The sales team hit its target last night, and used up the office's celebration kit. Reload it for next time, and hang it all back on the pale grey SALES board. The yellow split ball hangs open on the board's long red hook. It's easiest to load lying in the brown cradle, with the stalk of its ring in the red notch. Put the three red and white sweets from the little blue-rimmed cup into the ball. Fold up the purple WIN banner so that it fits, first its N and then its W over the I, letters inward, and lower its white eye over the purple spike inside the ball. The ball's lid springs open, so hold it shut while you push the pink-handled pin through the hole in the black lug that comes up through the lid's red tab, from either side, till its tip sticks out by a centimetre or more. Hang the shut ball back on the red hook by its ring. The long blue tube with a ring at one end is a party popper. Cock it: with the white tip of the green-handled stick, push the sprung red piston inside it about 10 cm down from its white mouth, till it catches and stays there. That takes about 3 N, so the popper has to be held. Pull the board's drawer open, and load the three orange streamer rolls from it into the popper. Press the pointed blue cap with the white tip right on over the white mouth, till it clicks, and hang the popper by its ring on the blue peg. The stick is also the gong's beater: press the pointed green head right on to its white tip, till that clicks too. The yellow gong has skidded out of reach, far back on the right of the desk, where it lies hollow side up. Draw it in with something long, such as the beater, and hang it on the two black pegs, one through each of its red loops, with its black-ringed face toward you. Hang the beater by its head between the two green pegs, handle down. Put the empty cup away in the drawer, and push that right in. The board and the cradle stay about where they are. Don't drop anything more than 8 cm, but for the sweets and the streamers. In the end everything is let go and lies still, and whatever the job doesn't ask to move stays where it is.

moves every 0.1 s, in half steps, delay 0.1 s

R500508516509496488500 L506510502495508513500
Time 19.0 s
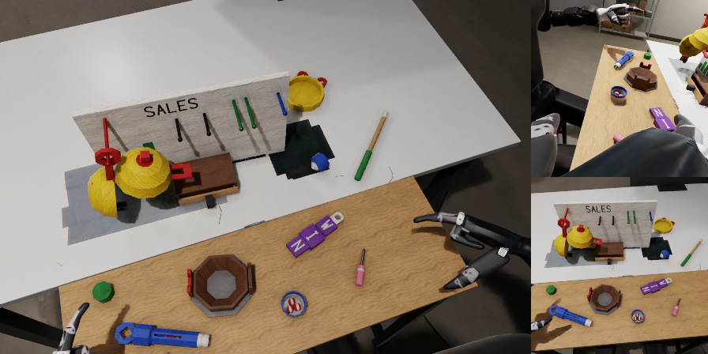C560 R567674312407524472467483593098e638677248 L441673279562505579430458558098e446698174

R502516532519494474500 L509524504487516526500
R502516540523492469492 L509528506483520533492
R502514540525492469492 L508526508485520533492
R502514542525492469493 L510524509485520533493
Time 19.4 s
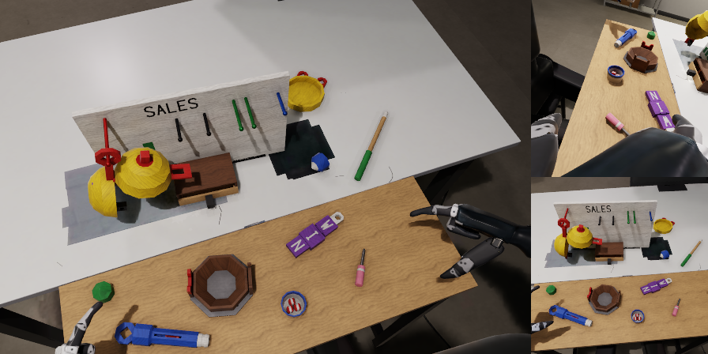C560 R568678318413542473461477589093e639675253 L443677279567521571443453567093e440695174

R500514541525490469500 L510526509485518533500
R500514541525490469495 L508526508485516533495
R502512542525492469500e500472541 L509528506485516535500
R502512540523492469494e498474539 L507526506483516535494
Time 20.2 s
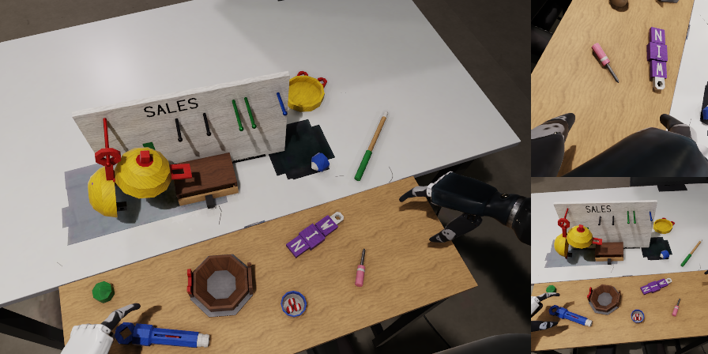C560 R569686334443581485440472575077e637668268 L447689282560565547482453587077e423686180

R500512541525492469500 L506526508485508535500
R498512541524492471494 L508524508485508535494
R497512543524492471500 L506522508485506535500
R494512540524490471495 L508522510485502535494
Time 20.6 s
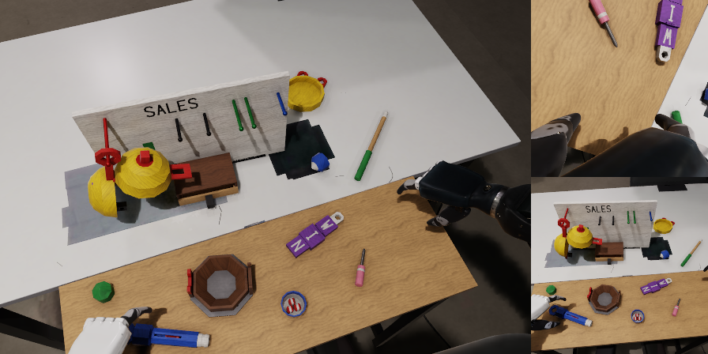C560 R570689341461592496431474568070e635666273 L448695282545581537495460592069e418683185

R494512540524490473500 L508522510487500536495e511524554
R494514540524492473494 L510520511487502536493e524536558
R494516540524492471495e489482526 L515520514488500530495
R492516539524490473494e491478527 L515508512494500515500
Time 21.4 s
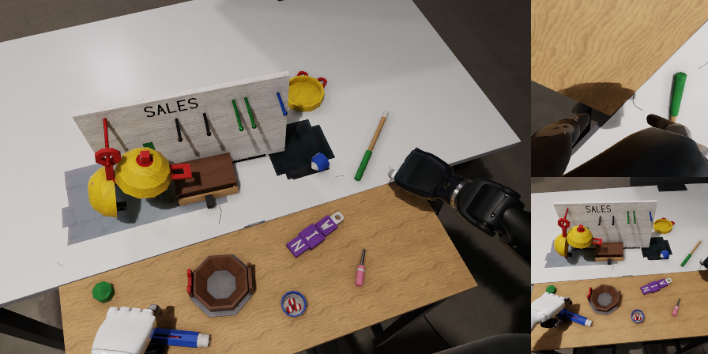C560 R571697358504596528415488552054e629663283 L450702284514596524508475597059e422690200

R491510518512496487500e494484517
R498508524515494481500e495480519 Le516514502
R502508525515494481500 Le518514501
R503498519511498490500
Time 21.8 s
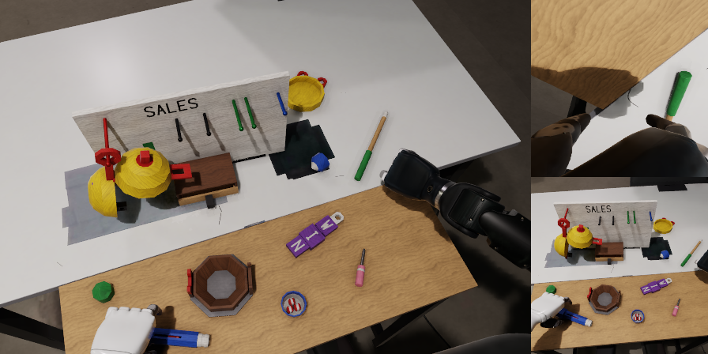C560 R570700362514592536412495547053e626662286 L450702284514596524508475597059e423691200

R499502512508498492492
R496504514509496490492
R495506513509496490500e495490513
R496506514509496490500e495488513
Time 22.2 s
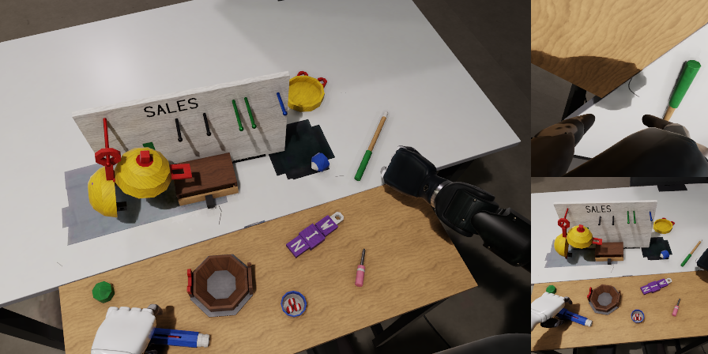C560 R571701365520589542411498546045e625662287 L450702284514596524507475597059e424692200

R500502516509496488500
R502498517509498490500
R497498510507500496500
R495498503
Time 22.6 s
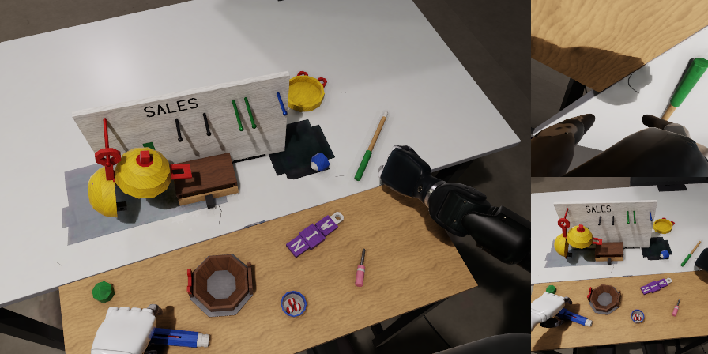C560 R571702367525585546410502544045e624661289 L450702284514596524507475597059e424692200

hold
hold
hold
R472508511 L502514501
R446518523 L502528501
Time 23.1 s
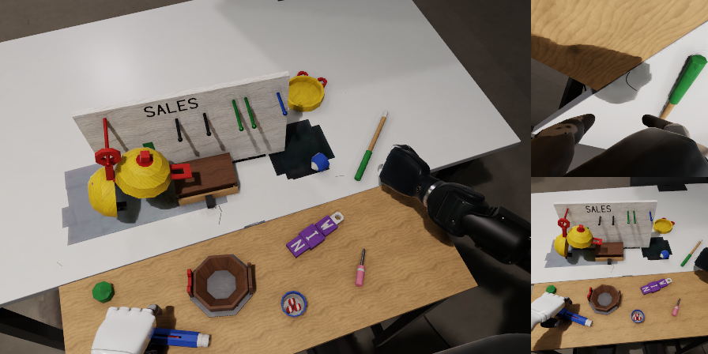C560 R571702368525584547411502545045e623661290 L450703284514596524507475597059e425692200

R450514518 L504524499
R447510519 L504524499
R452510525 L502522501
R451510520 L502520499
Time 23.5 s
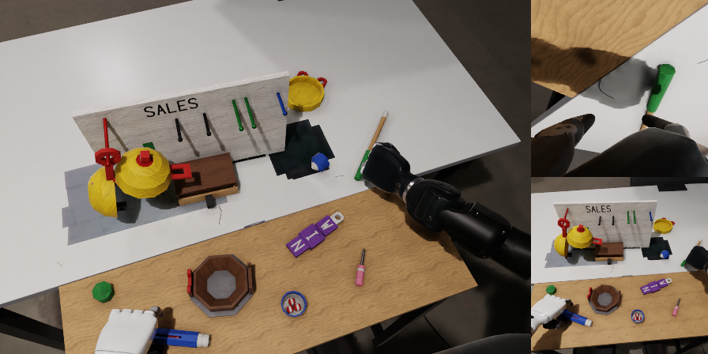C560 R562705372525584547411502545045e615664293 L450707285514596524507475597059e427694198

R457512516 L502510499e514510493
R465512514 L502502501e513508497
R468512510e474498514
R473508509e478496513
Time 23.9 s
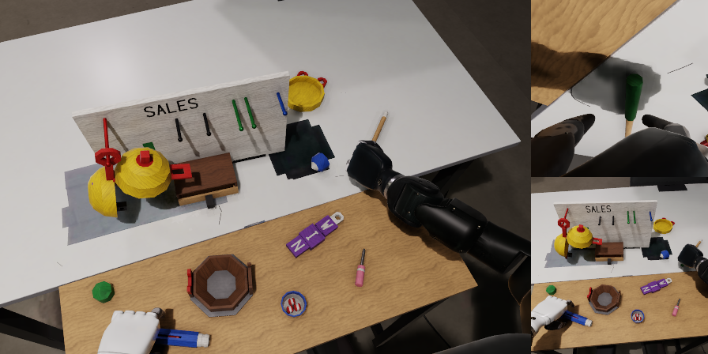C560 R556708375526584547411502545045e608666296 L450709284514596524507475597059e429695197

R484502506
R491506504
R496512501
R496516499
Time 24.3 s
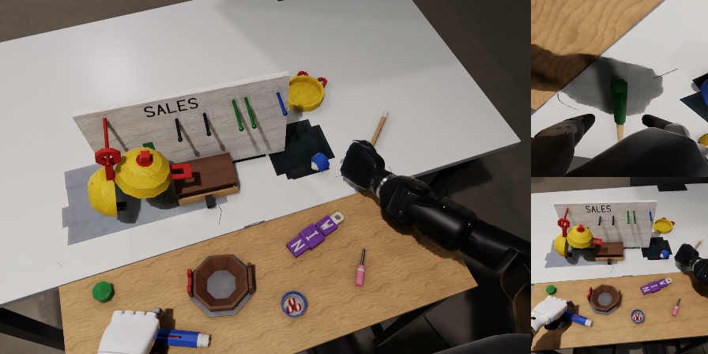C560 R553710376525584548410502545045e606666298 L450709284514596524507475597059e429695197

R498516499
R498516499
R500512500
R498506499
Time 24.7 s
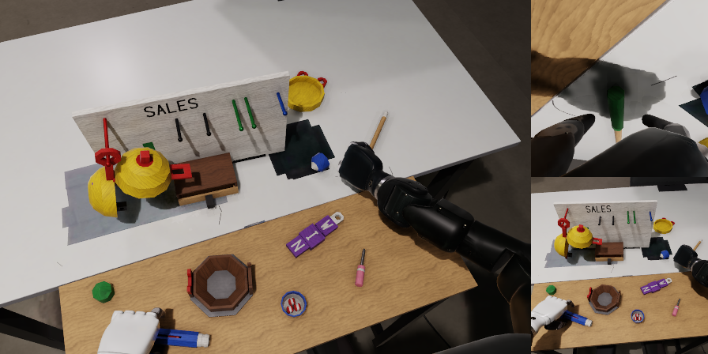C560 R553712377525584548410501544045e605667298 L450709284514596524507475597059e429695197

hold
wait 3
R501508498
R501514498
R501512498
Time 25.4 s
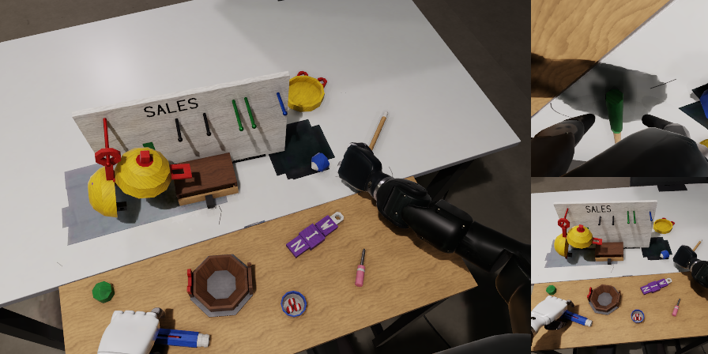C560 R552713377525584548410501544045e604668297 L450709284514596524507475597059e429695197

R501512498
R500512500
R500512500
R500512500
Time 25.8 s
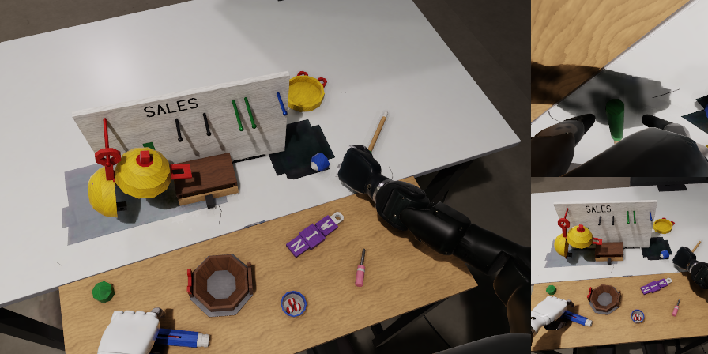C560 R553715376525584548410501544045e604669297 L450709284514596524507475597059e429695197

R500514500
R500500500
R500500500500500500500
hold
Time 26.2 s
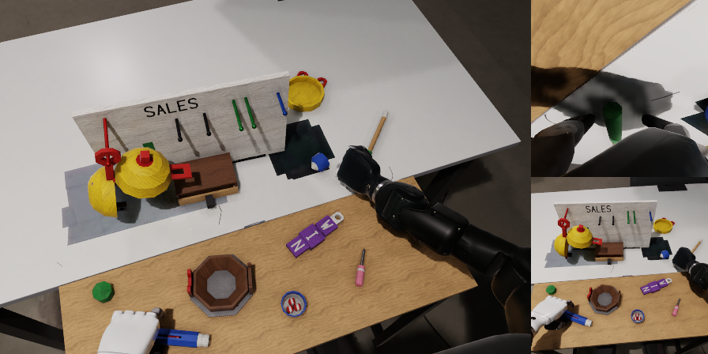C560 R552716377525584549410501544045e603669297 L450709284514596524507475597058e429695197

hold
L500506500
L502512501
L502512501
L502512501
L499514502
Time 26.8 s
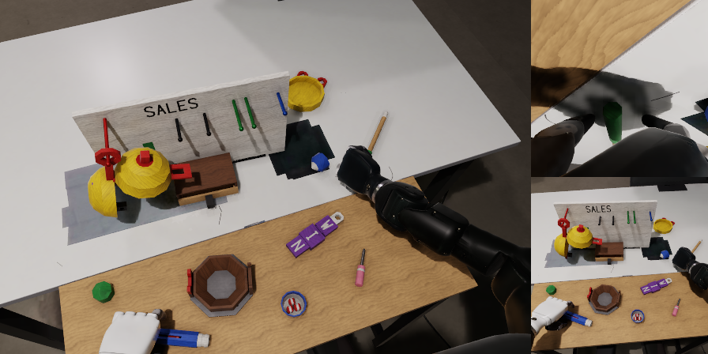C560 R552716377525584549410501544045e603669297 L450711284514596523507476597058e429695196

L499512502
L500514500
L501514502
L500500500
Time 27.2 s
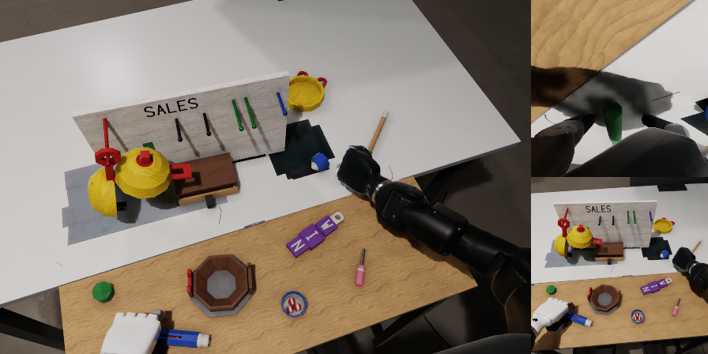C560 R552716377525584549410501544045e603669297 L450713284514596524508475596058e430696195

hold
hold
hold
hold
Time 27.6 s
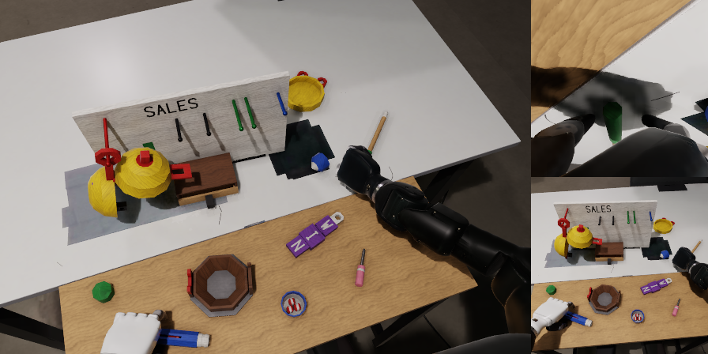C560 R552716377525584549410501544045e603669297 L450713285514596524508475596058e430696195

R502502499 L502500501
R503504495 L502498501
R503504497500500500460 L504498501502502501460
R503504497500500500460 L502498501502502501460
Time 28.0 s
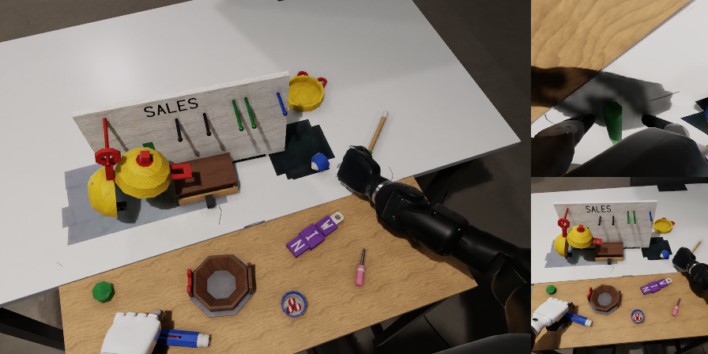C560 R552716377525584549410500545029e603669297 L450713284514596524507475597045e430696195

R500500500500500500490 L501496502502500501472
R502500501500500500491 L499496502502500501478
R502498501500500500491 L499496502502500501478
L499498502502500501478
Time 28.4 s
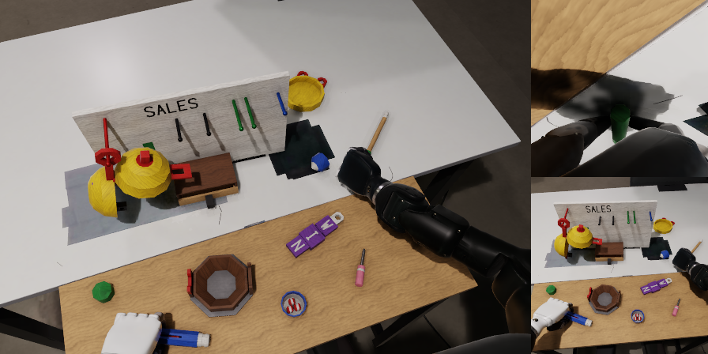C560 R553716377525584549410500544013e603670296 L450713284514596523507475597027e430696195

hold
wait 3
R499472498 L499472502
R497444495 L499444504
R484432481494494507491 L495444511503502488490
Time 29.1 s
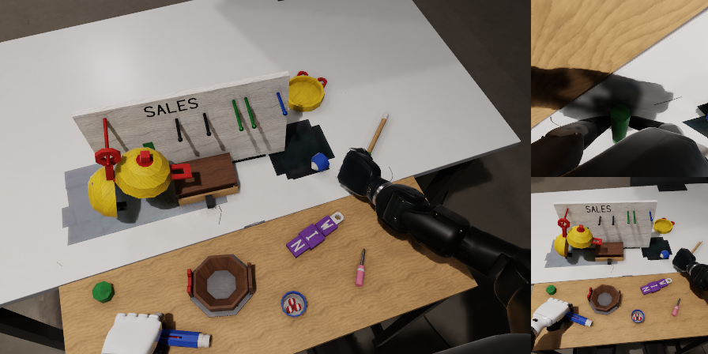C560 R552715375525584547410502544013e605669297 L451711284515596523507476597027e430696196

R474430473488490513491 L489460518506502479490
R476440473489490512491 L481478516503500480490
R477444471489492510491 L482486514501500480490
R472446464487490511491 L483484516502502478490
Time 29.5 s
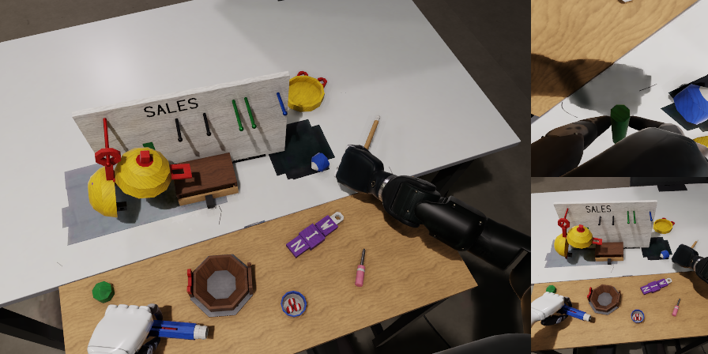C560 R548706369517590541408500539013e608664298 L450704286527593524506473596027e426694198

R468444463488490513491 L483484516502502478490
R470444463488490513491e515460512 L483484516502500478490
R469444461486490513491e515456514 L485484519502500476490
R474444466489490510491 L485486517502502478490
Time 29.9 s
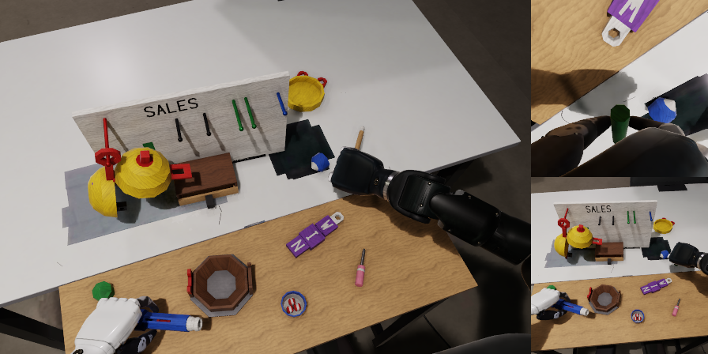C560 R541696358504596529405494531013e611659299 L449701289545586525502471596027e425692200

R472444466489490512491 L485486519502502478490
R467446460486490513491 L485484519502502476490
R468446465488490513491 L485482519502502476490
R468446463488490513491e503464513 L485482519502500476490
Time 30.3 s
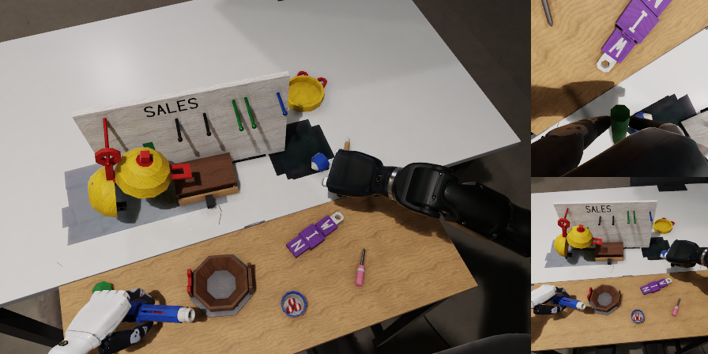C560 R534688349494598517404490525013e612654301 L447699292560576524499471596027e424692202

R469446461486490513491e503462513 L487482519502500476490
R472446466489490510491 L489484518504502476490
R468446465489490512491 L491484518505502474490
R465448460486490513491 L489484518503502474490e493494519
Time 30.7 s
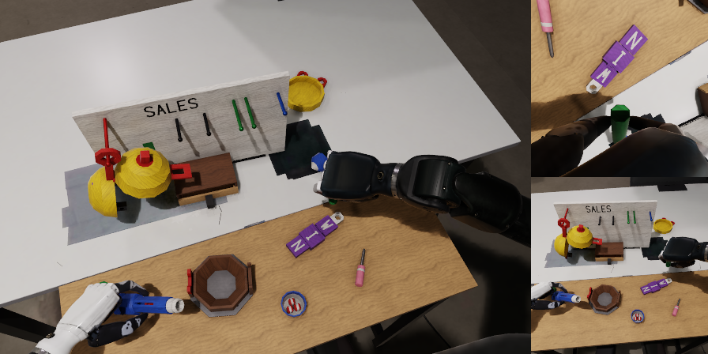C560 R528679340485599504403484519013e612649303 L445696295573564524495470595027e423692205

R464448462488490513491 L489484518502502476490e491492518
R465450460488490513491 L491484518502502476490
R462448457486488515491 L489482518503502474490
R464450457486488513491e487480511 L492484516502504476490
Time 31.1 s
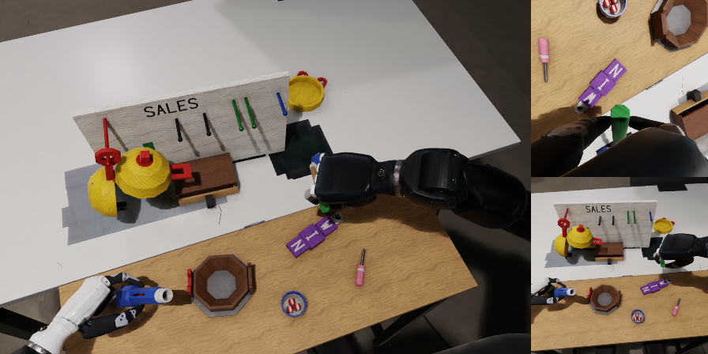C560 R522670331476597492404477514013e611646304 L443693298583549524490470595027e423691208

R463450459486490513491e484480512 L504480509500502484490
R462450457486490513491 L511472505501502490490
R462452457486488513491 L515468500502502492490
R462452455486488515491 L508480500
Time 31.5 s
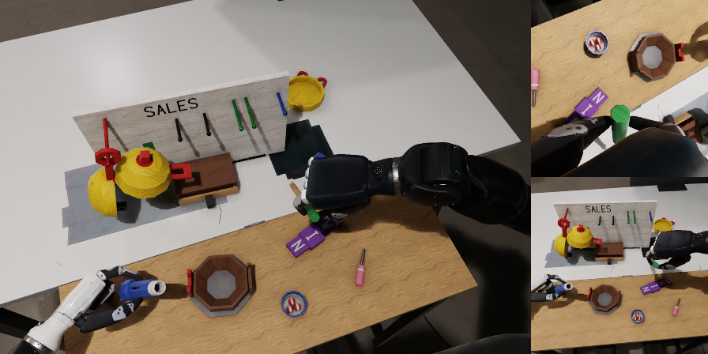C560 R516662322469592478405470511013e608644306 L444690300588540524488470595027e424692211

R462450455486488515491 L504490499
R462452455486488515491 L502496499
R460452455486488515491 L502496499
R461452453484488514491
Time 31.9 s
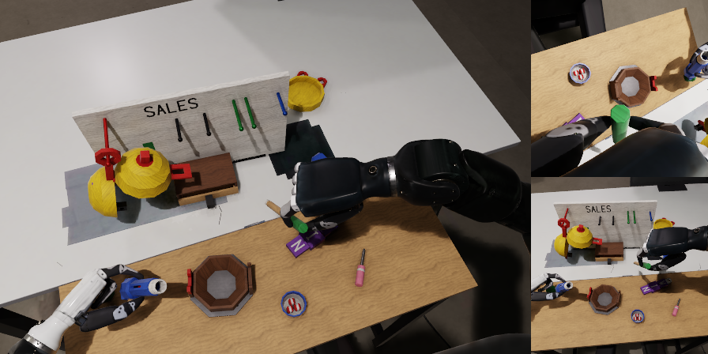C560 R509653313462586465408462507013e604643308 L444688300589540524488470595027e424692211

R462452455484488512491
R460452455484490514491
R459450452484488514491
R461452451486488515491
